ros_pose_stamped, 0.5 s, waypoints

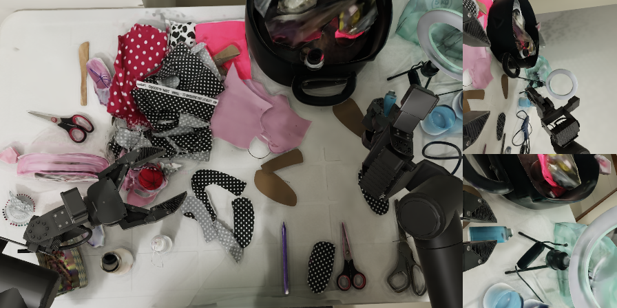R 454 -357 94, 61 -33 -72, -53 -85 -5, 24. L 360 82 196, 34 -93 -17, -94 -34 0, 84. Camera 224 0 1029, 18 -2 -98, -12 -99 0
right_pose: {position: {x: 0.4535, y: -0.3568, z: 0.0944}, orientation: {x: 0.889, y: -0.266, z: 0.364, w: 0.079}}
right_gripper: {position: 0.0243}
left_pose: {position: {x: 0.3604, y: 0.0820, z: 0.1964}, orientation: {x: 0.628, y: -0.437, z: 0.528, w: 0.369}}
left_gripper: {position: 0.0841}

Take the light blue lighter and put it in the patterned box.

right_pose: {position: {x: 0.4134, y: -0.2323, z: 0.1428}, orientation: {x: 0.914, y: -0.176, z: 0.352, w: -0.095}}
right_gripper: {position: 0.0197}
left_pose: {position: {x: 0.3604, y: 0.0820, z: 0.1965}, orientation: {x: 0.628, y: -0.438, z: 0.527, w: 0.369}}
left_gripper: {position: 0.0842}
